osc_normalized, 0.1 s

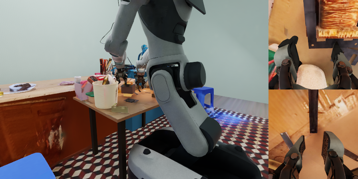R 375 -244 40, 17 -14 -98, -63 -78 0, 31. L 369 6 120, 12 -21 -97, -90 -43 -2, 58. Camera -515 811 352, 66 -71 -23, -74 -68 0

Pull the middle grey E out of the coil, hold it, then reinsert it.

[-0.002, 0.001, -0.001, 0.000, 0.000, 0.000, 0.47, 0.014, -0.003, -0.001, 0.000, 0.000, 0.000, 0.56]
